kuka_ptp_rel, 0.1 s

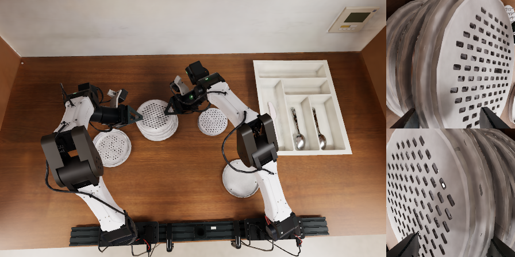R joints 27 142 122 -52 -46 9, 425 101 92, -15 73 -67, 35 -59 -73, 47. L joints 15 121 87 -60 48 21, 400 230 94, 14 -74 -66, -12 -67 73, 42. Camera 35 45 931, 36 -3 -93, -3 -100 2

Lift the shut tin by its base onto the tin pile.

R: PTP_REL {A1 -0.55, A2 -0.52, A3 -0.37, A4 -0.30, A5 0.09, A6 -0.72}
R: GRIP(45.8)
L: PTP_REL {A1 0.52, A2 0.21, A3 0.97, A4 -0.79, A5 -0.39, A6 0.99}
L: GRIP(42.1)
